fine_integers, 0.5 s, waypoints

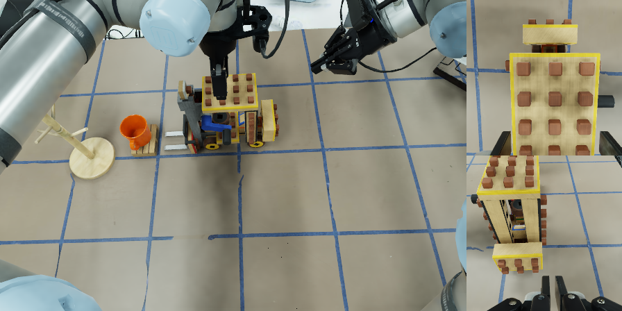R 662 -199 232, 1 71 -70, 100 -2 0, 10. L 605 27 264, -1 3 -100, -100 -2 0, 84. Camera 177 -20 802, 42 4 -91, -2 -100 -5
66219,-19927,23243,-17786,-17374,-7367,961,60477,2704,26448,-22279,21875,410,8449

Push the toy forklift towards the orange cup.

62311,-12275,14487,-20646,-21029,-2668,938,60366,2598,26647,-22264,21858,378,8457
